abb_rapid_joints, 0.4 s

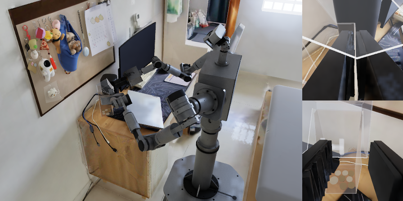R joints 139 -92 -94 -84 21 55 -1, 574 -22 247, 75 56 -36, 60 -80 0, 34. L joints 43 101 -80 -74 -30 46 15, 594 34 185, 55 -73 -40, -80 -60 0, 3. Camera -168 1226 1098, 31 -77 -56, -93 -37 0
T_ROB_R: MoveAbsJ [138.6,-91.7,-93.7,-83.6,21.4,54.7,-0.7], vmax, fine, tool0;
T_ROB_R: g_MoveTo 33.9;
T_ROB_L: MoveAbsJ [43.2,101.5,-80.0,-73.7,-29.5,46.2,15.2], vmax, fine, tool0;
T_ROB_L: g_MoveTo 2.8;

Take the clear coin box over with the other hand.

T_ROB_R: MoveAbsJ [126.7,-87.2,-102.1,-80.9,31.0,22.4,-5.4], vmax, fine, tool0;
T_ROB_R: g_MoveTo 28.6;
T_ROB_L: MoveAbsJ [50.2,101.8,-74.4,-85.6,-18.6,48.4,2.9], vmax, fine, tool0;
T_ROB_L: g_MoveTo 0.0;
